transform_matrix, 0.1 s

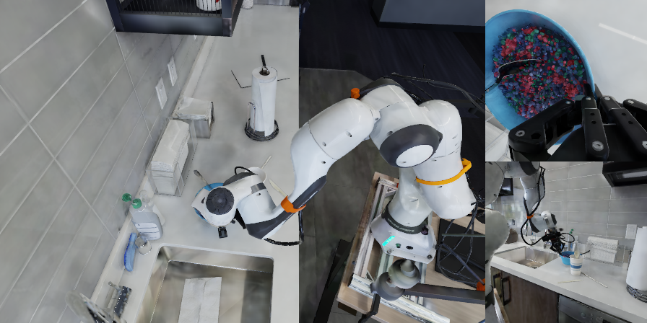R 554 293 235, 22 -28 -93, -59 72 -36, 4. Camera 245 708 1157, 31 -58 -76, -88 -47 0
matrix: -0.778 -0.587 0.223 0.554 -0.628 0.725 -0.284 0.293 0.005 -0.361 -0.932 0.235; gripper: 0.004

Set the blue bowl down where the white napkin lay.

matrix: -0.696 -0.665 0.269 0.521 -0.718 0.645 -0.263 0.295 0.001 -0.376 -0.926 0.253; gripper: 0.000
